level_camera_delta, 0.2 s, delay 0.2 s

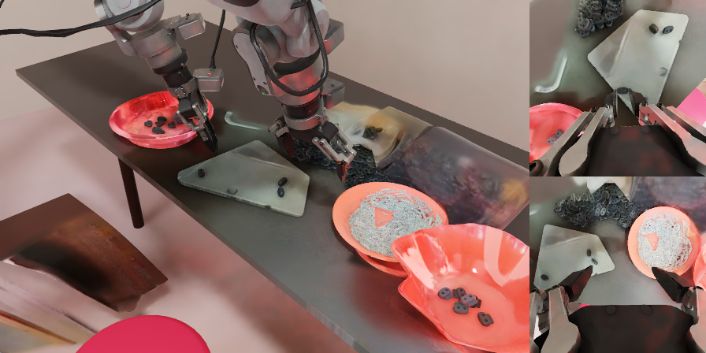R 82 463 631, 21 94 26, 77 1 -64, 100. L -105 525 798, 34 94 -1, 1 -1 -100, 21. Camera 573, 0 61 80, 100 0 0

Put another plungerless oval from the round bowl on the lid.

R500500500500500500501 L513515489502491501489
